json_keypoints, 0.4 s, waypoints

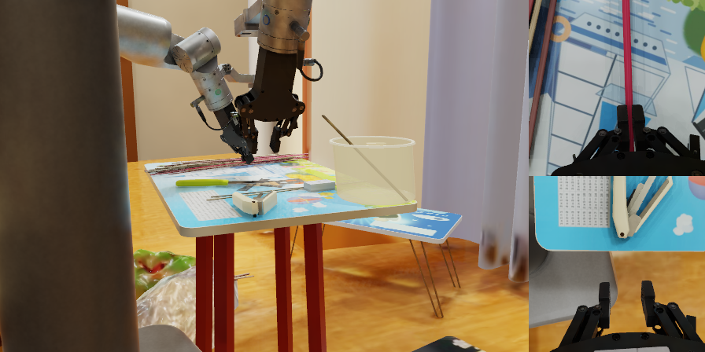R 247 -77 122, 7 42 -90, 99 -15 0, 25. L 413 286 36, 48 9 -87, 18 -98 -1, 4. Camera -93 -672 205, 49 85 -19, 87 -50 -1
{"right": {"points": [238.9, -128.0, 230.5, 224.5, -74.0, 121.9, 269.3, -80.9, 122.0]}, "left": {"points": [354.9, 275.0, 140.7, 414.8, 274.5, 36.0, 410.5, 297.8, 36.1]}}

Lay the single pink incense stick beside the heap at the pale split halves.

{"right": {"points": [238.9, -128.2, 230.7, 224.1, -74.1, 122.1, 269.4, -81.0, 122.2]}, "left": {"points": [351.2, 205.4, 167.2, 411.7, 197.0, 63.5, 411.1, 217.0, 63.4]}}
